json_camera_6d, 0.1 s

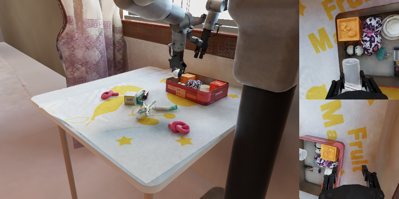R 258 -229 1136, -26 92 30, 59 -9 80, 56. L 128 -126 1022, 3 69 72, 64 54 -55, 32. Camera 384, 0 -92 -40
{"right": {"position": [0.258, -0.229, 1.136], "rotation": [-0.762, -0.383, 0.522, 0.594, -0.092, 0.799], "gripper": 0.056}, "left": {"position": [0.128, -0.126, 1.022], "rotation": [0.770, -0.480, 0.421, 0.637, 0.544, -0.546], "gripper": 0.032}}

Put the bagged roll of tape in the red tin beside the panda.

{"right": {"position": [0.258, -0.228, 1.136], "rotation": [-0.762, -0.383, 0.522, 0.593, -0.091, 0.800], "gripper": 0.056}, "left": {"position": [0.127, -0.120, 1.025], "rotation": [0.771, -0.475, 0.424, 0.636, 0.547, -0.544], "gripper": 0.022}}
